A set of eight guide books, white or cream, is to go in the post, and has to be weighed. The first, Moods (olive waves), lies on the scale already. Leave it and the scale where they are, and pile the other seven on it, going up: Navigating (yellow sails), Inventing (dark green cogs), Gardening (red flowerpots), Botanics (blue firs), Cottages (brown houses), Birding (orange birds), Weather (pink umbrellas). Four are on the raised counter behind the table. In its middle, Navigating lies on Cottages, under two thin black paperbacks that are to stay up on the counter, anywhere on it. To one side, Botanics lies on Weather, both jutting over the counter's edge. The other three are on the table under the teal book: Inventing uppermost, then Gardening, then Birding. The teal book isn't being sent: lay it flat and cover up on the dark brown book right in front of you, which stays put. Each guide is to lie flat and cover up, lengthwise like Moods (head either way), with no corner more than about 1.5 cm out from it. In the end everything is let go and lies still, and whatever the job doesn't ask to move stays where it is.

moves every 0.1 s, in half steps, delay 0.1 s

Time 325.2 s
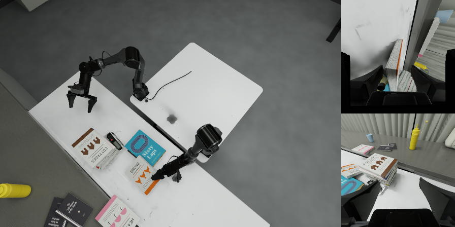C567 R376734356474547416404499529098 L476780270418545465470413460067

hold
L500494500501500499484
L499486499501500499484
L500490500501500499474
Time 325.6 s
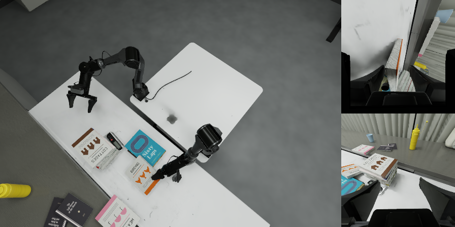C567 R376734356474547416404499529098 L476779270418545465470413460053

L504498502501500499481
L507504502501498499473
L507502502501498501481
L506500500501498501473
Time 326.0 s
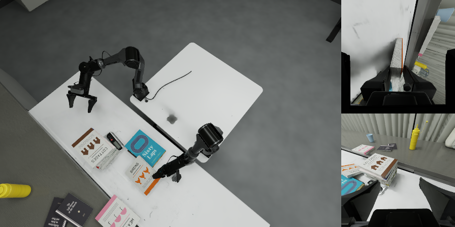C567 R376734356474547416404499529098 L476779270418545466469414460023

L503496497501498501478
L503494497501498501478
L503494497501498501479
L500484497
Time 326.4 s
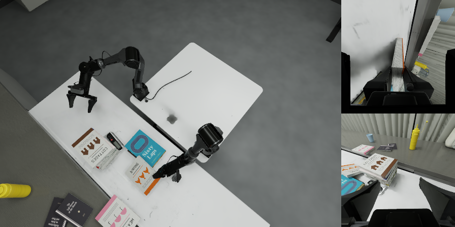C567 R376734356474547416404499529098 L476779270418545466469414460023

L500472497500498503490
L504436504493498504490
L505404512487498507490
L497378514475496512490
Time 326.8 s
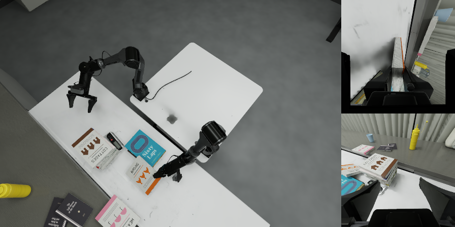C567 R376734356474547416404499529098 L478775272419547465466414461022

L484362512465496518490
L476352506462494521490
L473348503464492523490
L474350505471490521490
